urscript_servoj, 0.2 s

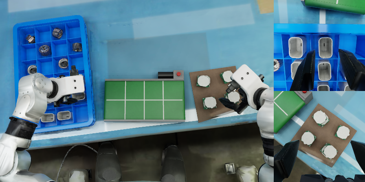R joints -40 -70 15 4 15 56 72, 312 -255 119, 35 36 -86, 71 -70 -1, 85. L joints -52 69 -43 11 -13 24 -77, 297 210 81, 5 -33 -94, -98 -17 1, 37. Camera 159 -10 859, 19 4 -98, 2 -100 -3
servoj([-0.7040, -1.2224, 0.2542, 0.0774, 0.2560, 0.9821, 1.2543]) # right
rq_move(0) # right
servoj([-0.9158, 1.2021, -0.7478, 0.1954, -0.2184, 0.4180, -1.3501]) # left
rq_move(145) # left

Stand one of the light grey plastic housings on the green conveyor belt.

servoj([-0.9141, 1.2025, -0.7505, 0.1919, -0.2244, 0.4209, -1.3486]) # left
rq_move(146) # left
